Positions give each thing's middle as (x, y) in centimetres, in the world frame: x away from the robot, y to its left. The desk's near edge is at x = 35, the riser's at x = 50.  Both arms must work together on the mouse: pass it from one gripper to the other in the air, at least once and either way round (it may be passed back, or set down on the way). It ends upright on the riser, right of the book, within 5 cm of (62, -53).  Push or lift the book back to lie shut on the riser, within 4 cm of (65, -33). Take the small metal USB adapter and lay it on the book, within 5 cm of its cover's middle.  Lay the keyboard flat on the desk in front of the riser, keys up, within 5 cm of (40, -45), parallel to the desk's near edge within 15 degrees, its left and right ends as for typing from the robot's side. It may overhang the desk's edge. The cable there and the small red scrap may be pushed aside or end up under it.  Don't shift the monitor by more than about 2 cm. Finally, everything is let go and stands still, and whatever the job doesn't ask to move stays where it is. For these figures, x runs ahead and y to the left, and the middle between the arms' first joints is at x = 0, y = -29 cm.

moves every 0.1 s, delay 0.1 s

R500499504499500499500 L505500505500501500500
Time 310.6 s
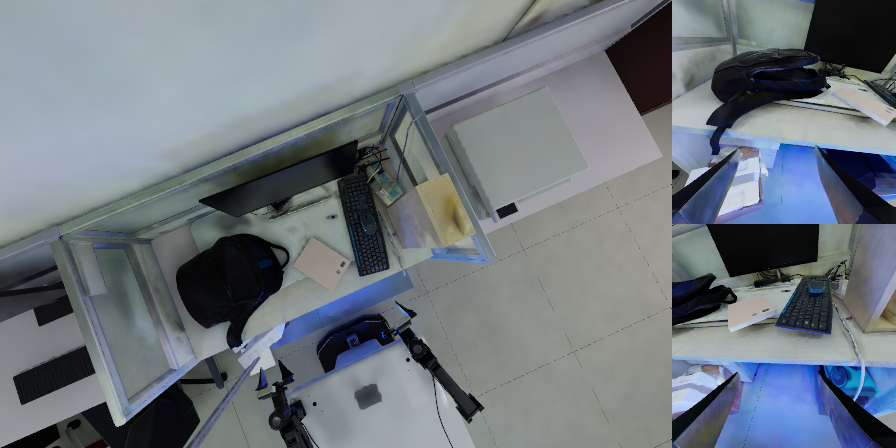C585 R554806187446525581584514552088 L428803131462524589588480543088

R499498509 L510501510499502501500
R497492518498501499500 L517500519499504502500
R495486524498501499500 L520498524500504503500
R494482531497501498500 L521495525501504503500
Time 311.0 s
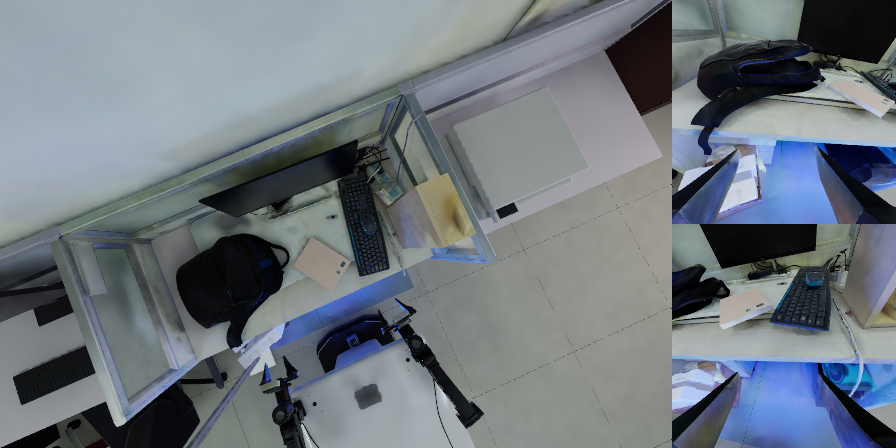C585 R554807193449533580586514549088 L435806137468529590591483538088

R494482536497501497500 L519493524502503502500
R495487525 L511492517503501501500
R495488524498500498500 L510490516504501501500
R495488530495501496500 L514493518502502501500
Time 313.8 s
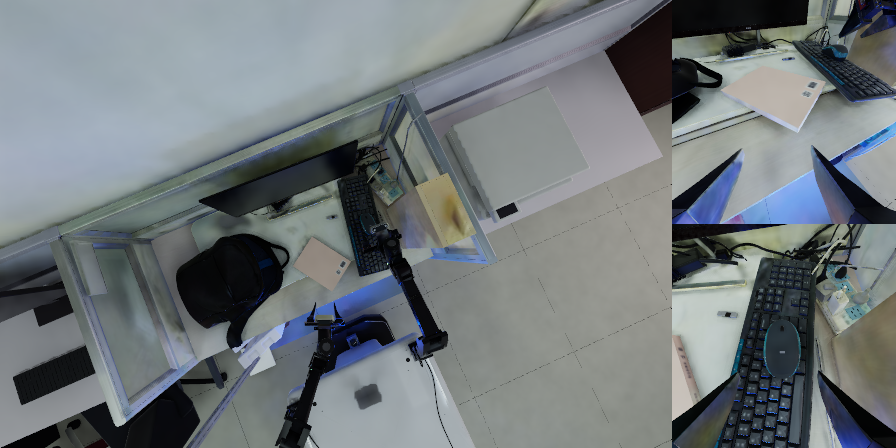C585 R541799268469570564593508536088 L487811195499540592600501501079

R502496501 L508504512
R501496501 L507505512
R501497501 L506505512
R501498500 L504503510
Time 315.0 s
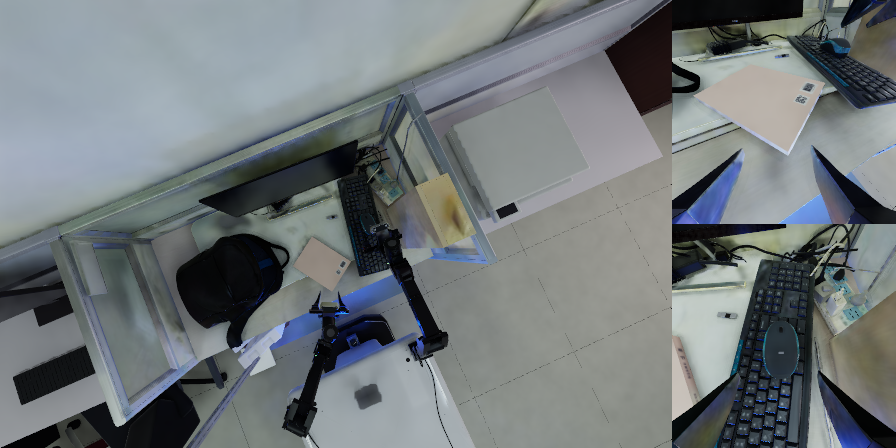C585 R541798269469569565593508536088 L490816204500540591600501500079

L502498501
L502499500
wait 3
R497504505 L501503504
R495508509499500501500 L501506508500499500500
R492516516498501503500 L499508513
R490522520498502504500 L497507516500498500500
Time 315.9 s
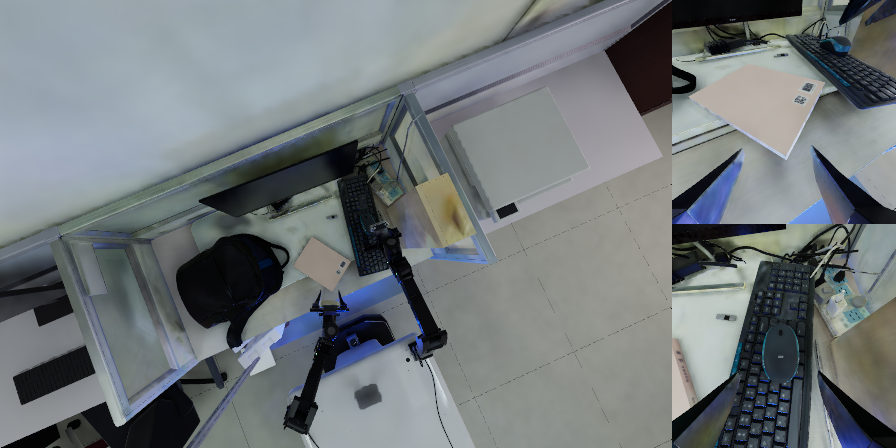C585 R540800272469570565593508536088 L491817207500540591600502500079

R490523517499502504500 L494504517
R492521513500501503500 L491502517500500500500
R493520509 L488501520500502500500
R494520507 L485501522500503500500
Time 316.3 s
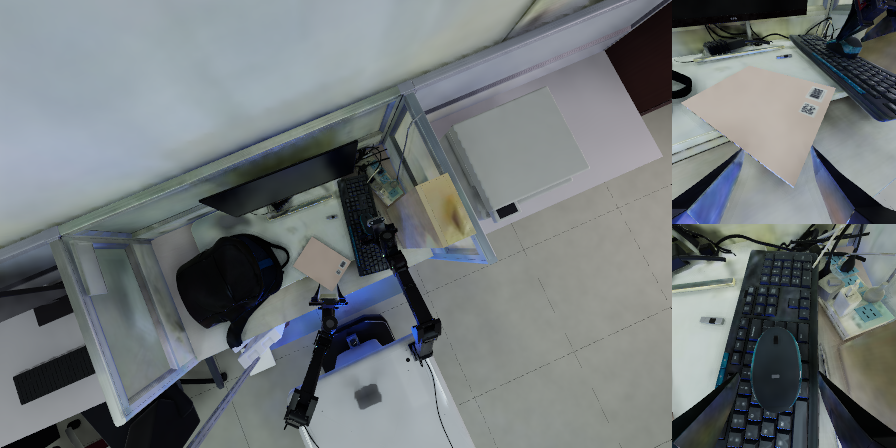C585 R538809276469570565594511534088 L489818214500540592600501499079

R495513504 L483500523500503501500
R496507502 L482501523500503501500
R496502501500499501460 L482501523500503501500
R497502501499499501460 L482501523500503501500
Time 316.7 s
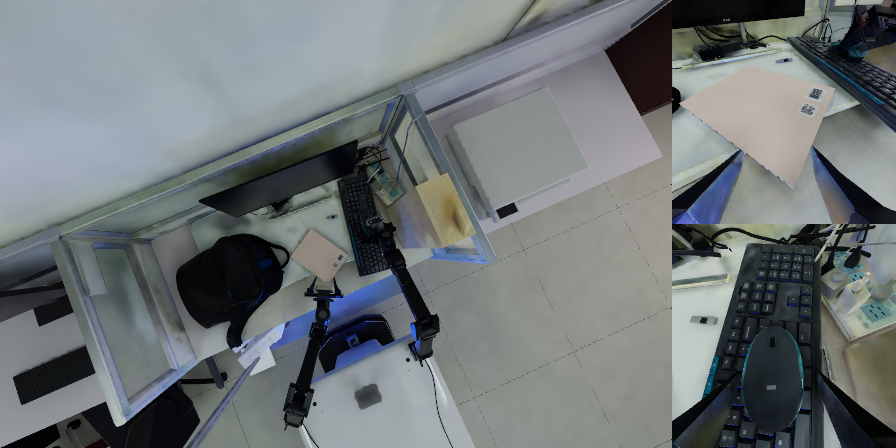C585 R538811277469569565594511534074 L484818223505540592600501494079

R496503500499500501466 L488500514
R498504500499500501482 L489501512
R498503500500500501482 L487501514499500501500
R498503500500500501482 L488501515500501500500
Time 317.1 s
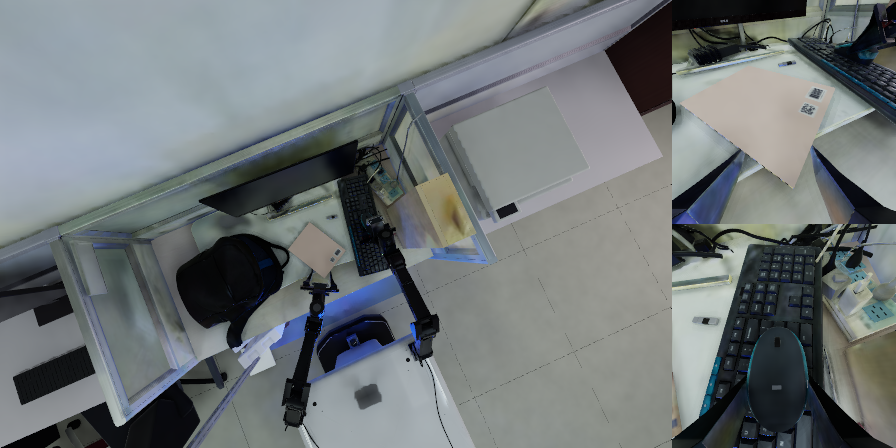C585 R537811277468569565593511534059 L481818229508540591600502491079

R499502500 L489501509
R499502499 L491500507
R499502499 L491500508500500501500
R499502499 L491500509
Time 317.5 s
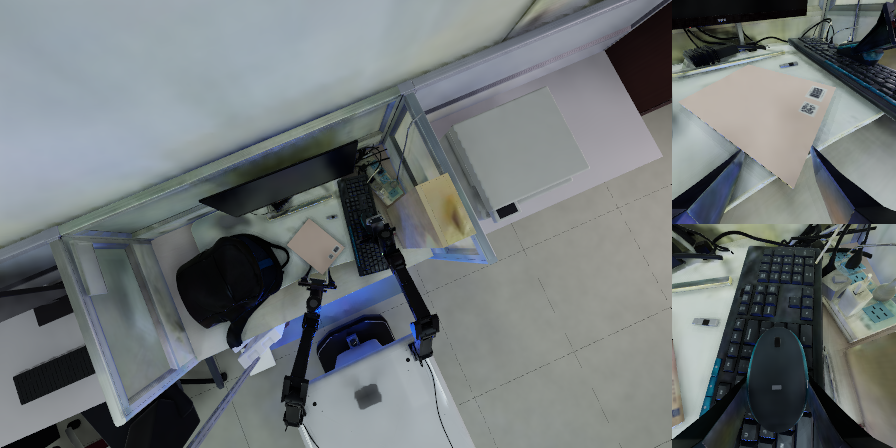C585 R537811278468569565593512534059 L479819232510540591599501489079

R499502499 L491500508
R499502499 L491499508
R499502499 L491500508500500500500
L491500506
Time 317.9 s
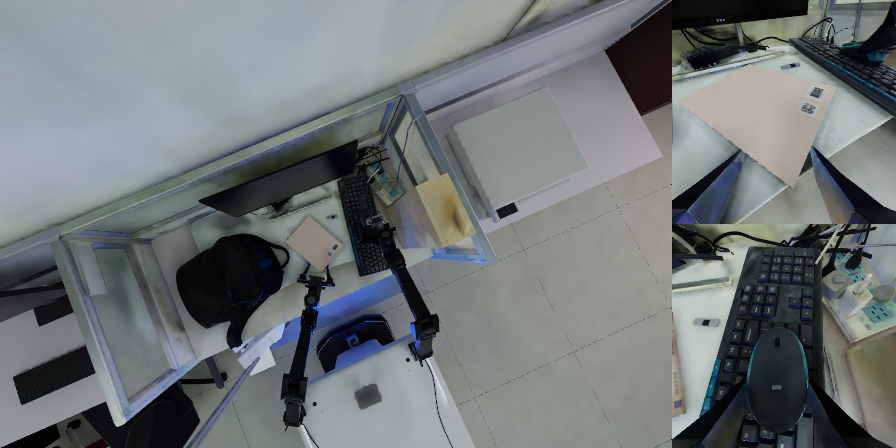C585 R537811278468569565593512534059 L478819235511540591599501487079

L493500504
L494500502
L495500501
L495500501
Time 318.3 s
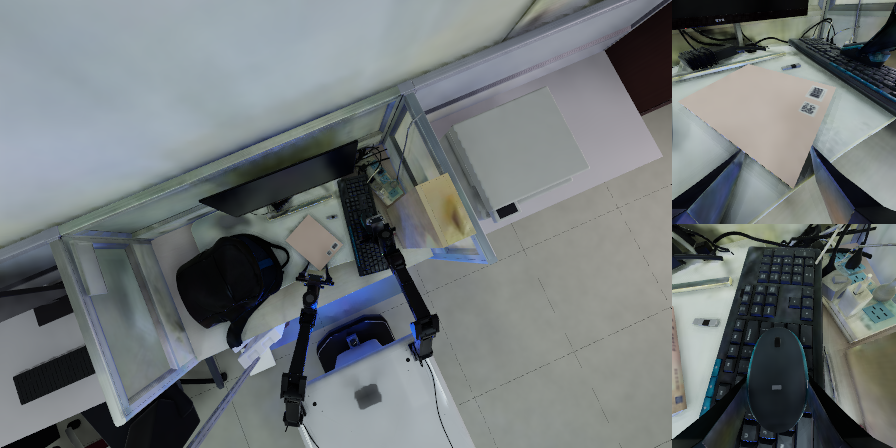C585 R537811278468569565593512534059 L477819236512540591599501487079

L495500501
L494500501
L495500501
L495500501
L495500501
L497500501
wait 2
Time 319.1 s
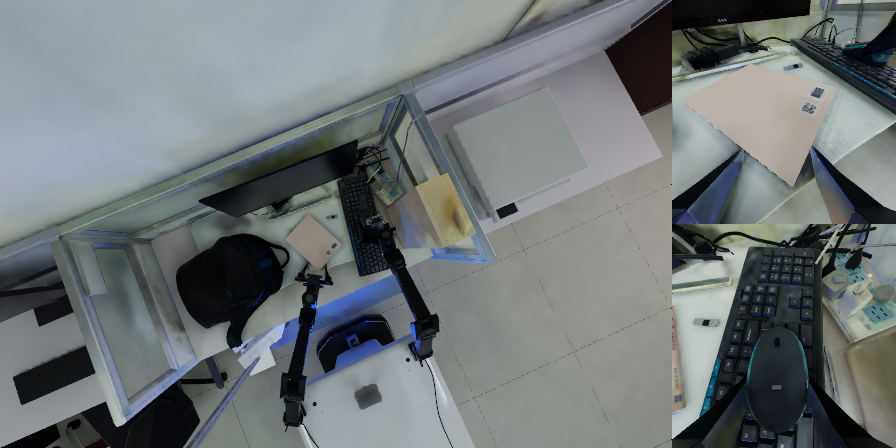C585 R537811278468569565593512534059 L477819236511540591599501487079

hold
hold
R499493498 L500490495
R498485497 L501480489
R497471493 L503463480500500498500
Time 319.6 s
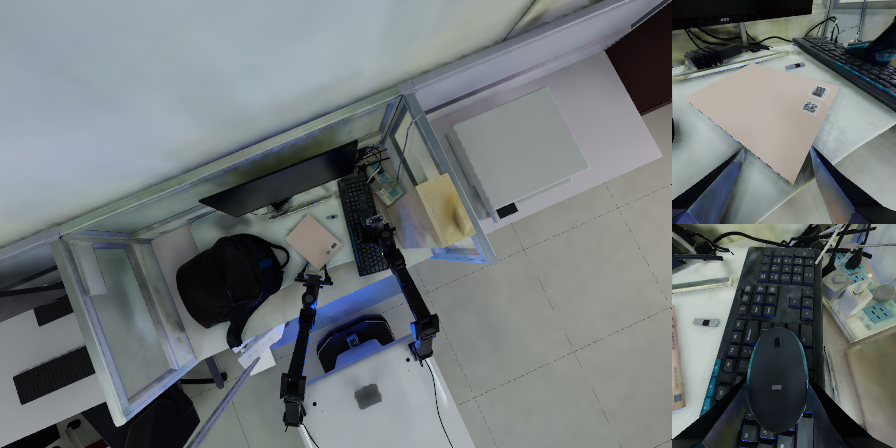C585 R537811277468569564593512534060 L475817234508541591599502490079

R496458492 L508449474501502495500
R495449488503499499490 L512459475501503488500
R496445488506498499490 L516477478500503483500
R500456492506499499490 L515493484498504485500
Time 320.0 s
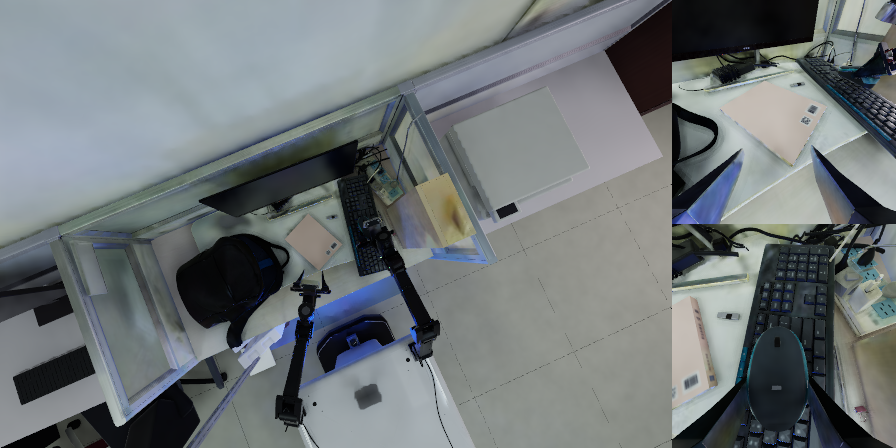C585 R532801271465572559592514537060 L474802227509539592599493493079

R498468486507497498490 L515492486499504485500
R496474478507495497490 L515487486501504484500
R493473477508495497490 L514486487501503484500
R492472478509494498490 L513486487501503484500
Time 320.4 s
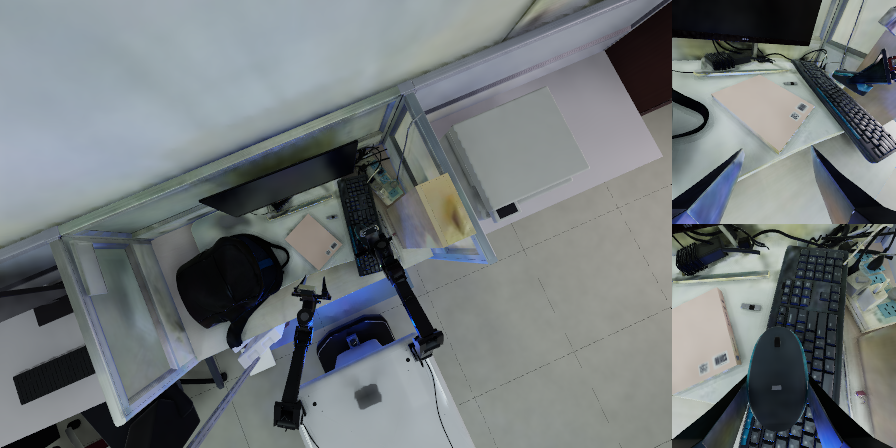C585 R528797260461573556589512545060 L476801222515538591597476494079

R493474477508494498490 L513487486501503483500
R494476478508494498490 L513487487502504484500
R493476477508494498490 L514487487502504484500
R492477476508493498490 L514486486501504483500
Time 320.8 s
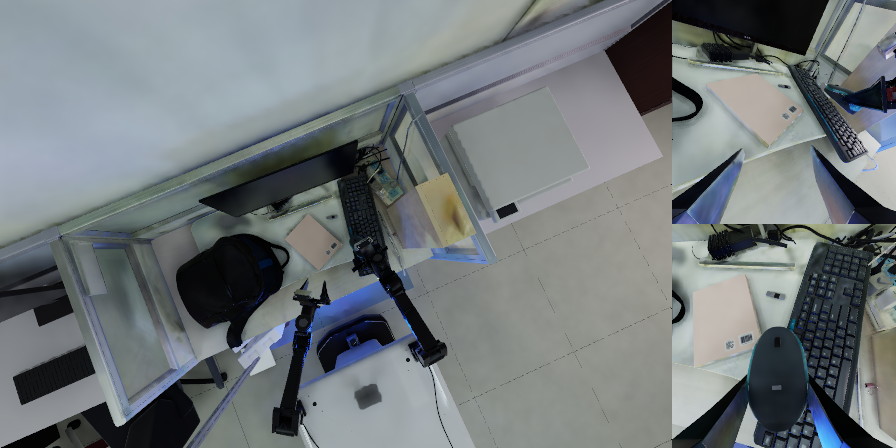C585 R524794248457573553583510554060 L477798218521534592591460495079

R492477478508494498490 L514486486501503484500
R492478477508494498490 L514486486501503484500
R492479475508494498490 L514487485501504483500
R493479478508495498490 L515487486501504484500
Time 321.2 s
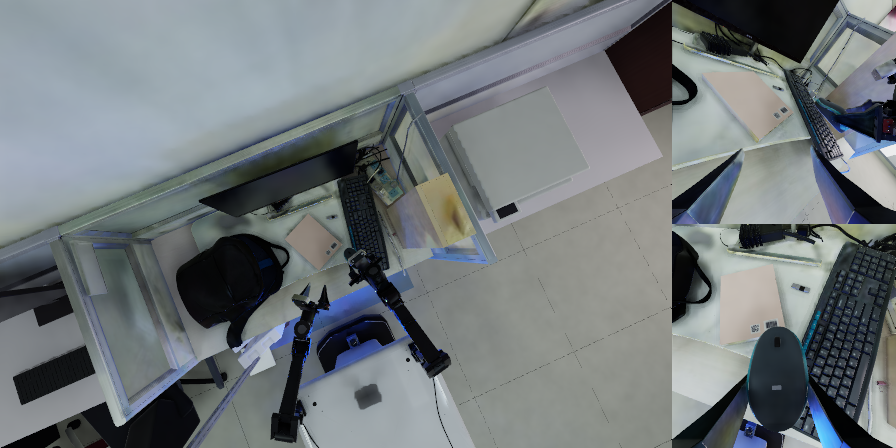C585 R518792236452572549576507564060 L479795213525530592582443496079

R494479478508495498490 L515487486502504484500
R494480476508494498490 L515486485502504484500
R494481477507494498490 L515487485501505485500
R498483491507498499490 L516486487500506482500
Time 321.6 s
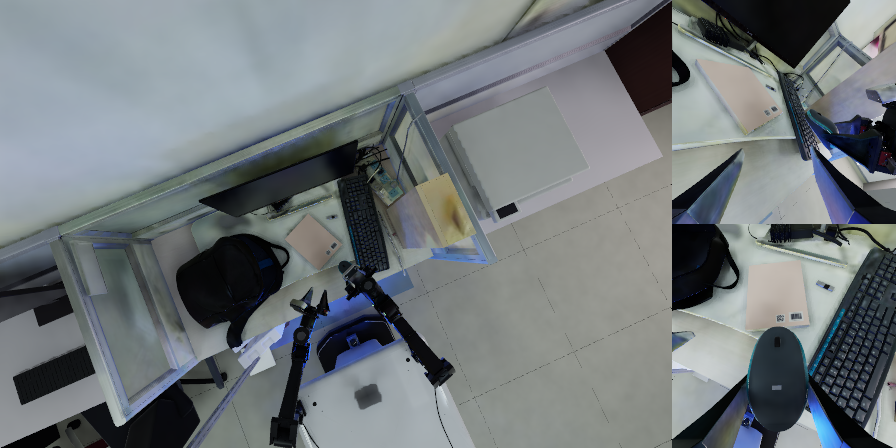C585 R513789224448572545568504573060 L480793209529524593571430496079

R504485503506502500490 L517486488499507480500
R506486509506503500490 L519488494498510479500
R506485509506503500490 L519489499497512480500
R506485509506503500490 L519491503496513480500
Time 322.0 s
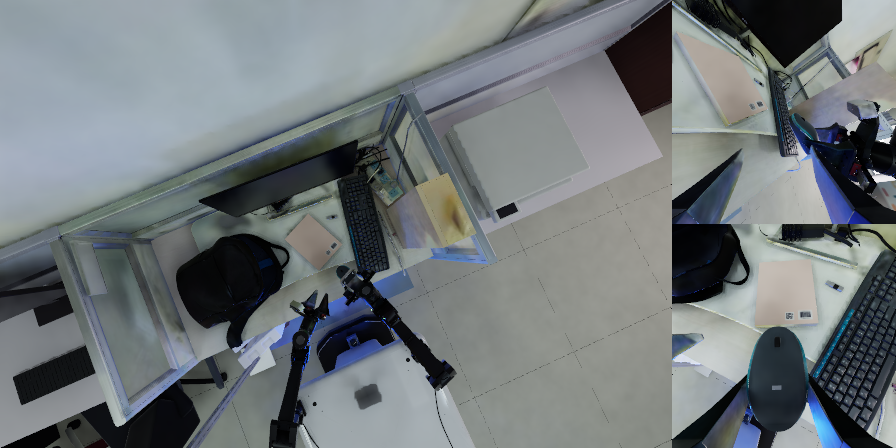C585 R513789222448573545567503574060 L484789208540518590552415495079

R505485509506503501490 L519493504495514481500
R504488508505502501490 L520493504495514481500
R501491506503501501490 L520493503495515481500
R500495503 L516495499497511487500
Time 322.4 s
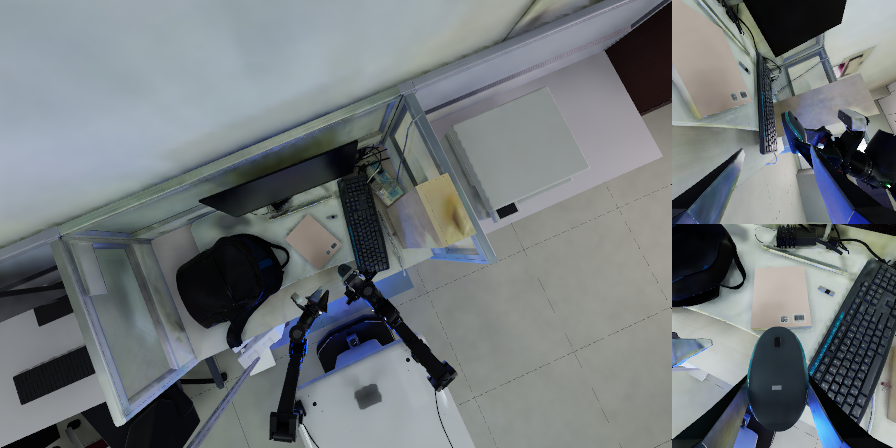C585 R514787224449571549569500573060 L487788212551514585533406496079

R500498501 L514495499497510489500
L514493500497510488500
L515494500497511488500
L515495499497511489500
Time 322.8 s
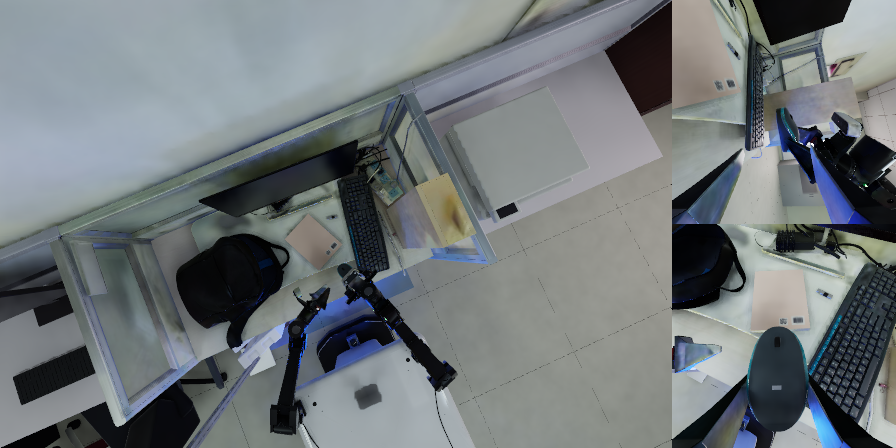C585 R514786224448570549569500572060 L490787214560509579517401498079

L514495499498511489500
L514494499498511489500
L513495498498509491500
L511495496499507495500
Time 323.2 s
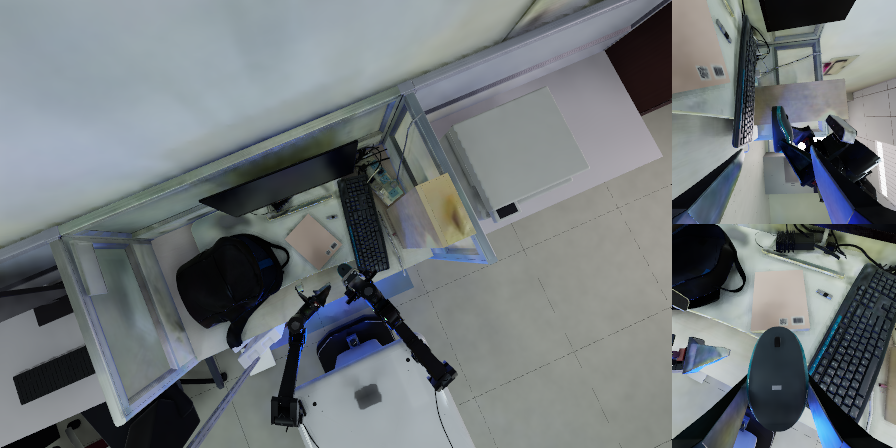C585 R514786224448570549569500572060 L492786216566503575504400501079

L509497494500506498500
L508498494500505499500
L508498494500505499500
L508498494500504499500
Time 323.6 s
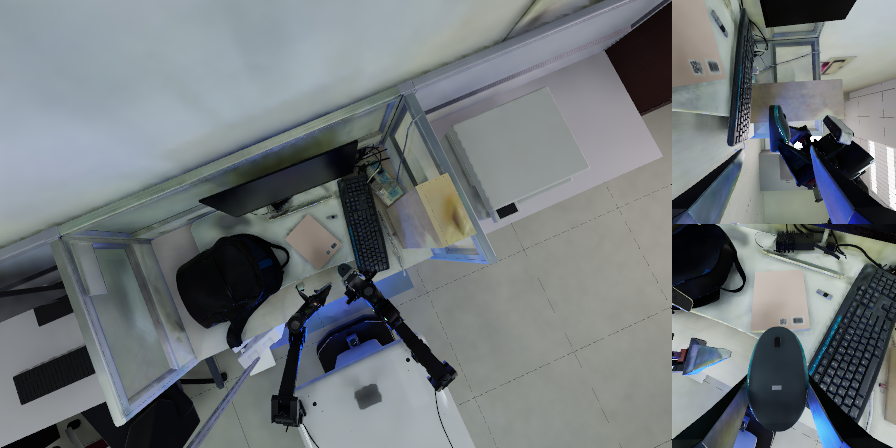C585 R514786224448570549569500572060 L493786216568503574502400502079

L506499496500503500500
L505499497
L503500498
hold
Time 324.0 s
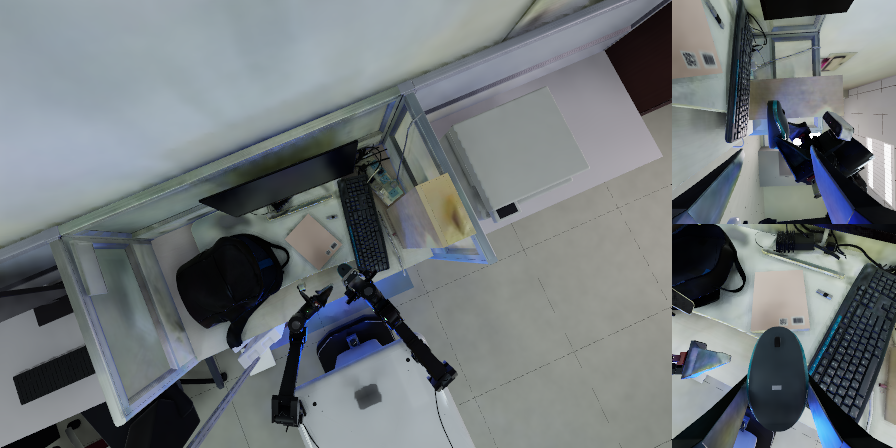C585 R514786224448570549569500572060 L494786215569502572502400501079

hold
hold
hold
hold
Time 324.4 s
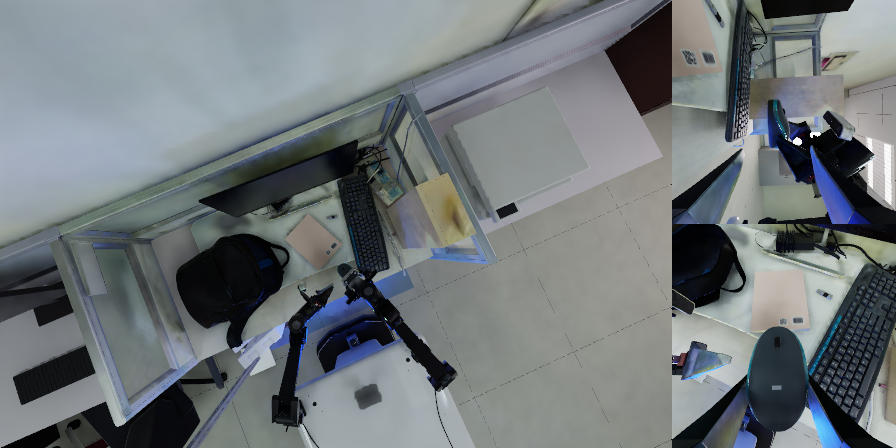C585 R514786224448570549569500572060 L494786215570503572502400502079

hold
L505500505
L511500511
L519502520
L520507523
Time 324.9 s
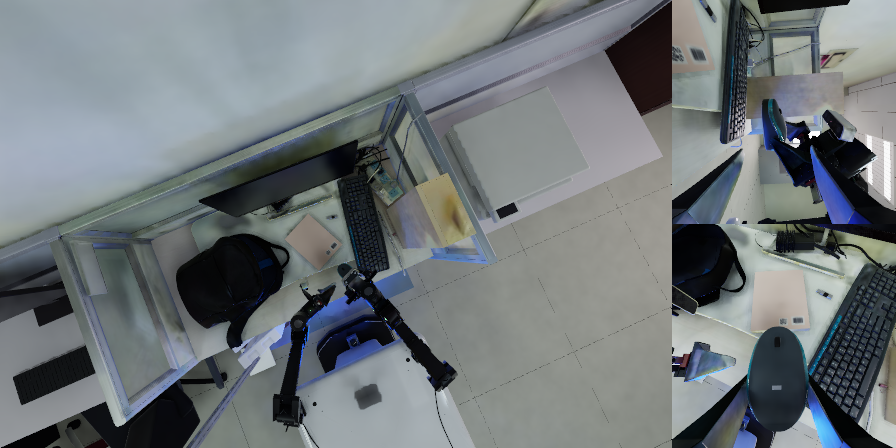C585 R514786224448570549569500572060 L499785218571501571502400500079

L513508517
L510505515
L509502516
L510503515
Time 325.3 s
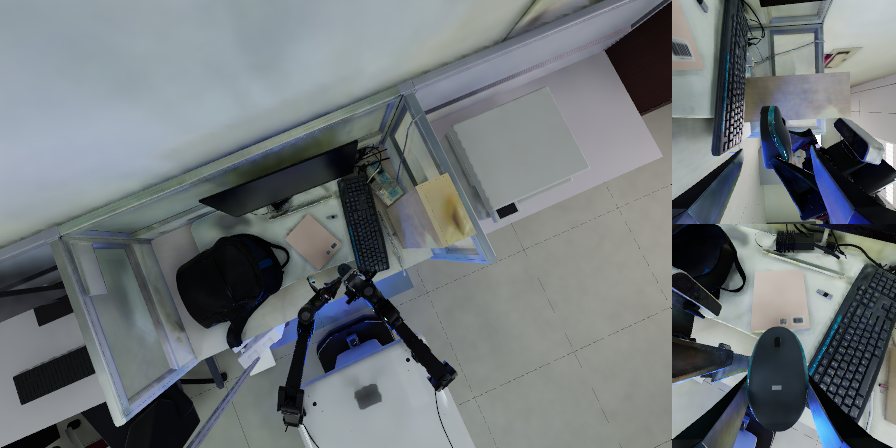C585 R514786224448570549569500572060 L505786224571502571502400501079

L506504510
L504504509
L504503509
L505503508
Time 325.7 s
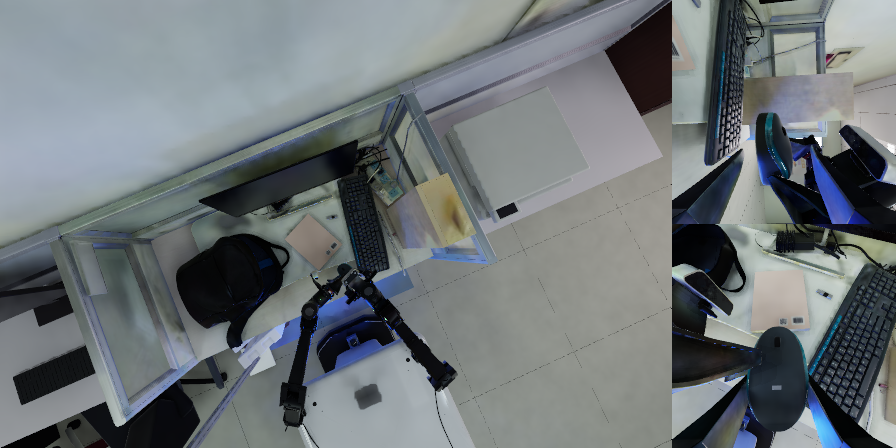C585 R514786224448570549569500572060 L507786227571502571502400501079

L505504508
L504503508
L503503508
L503503507
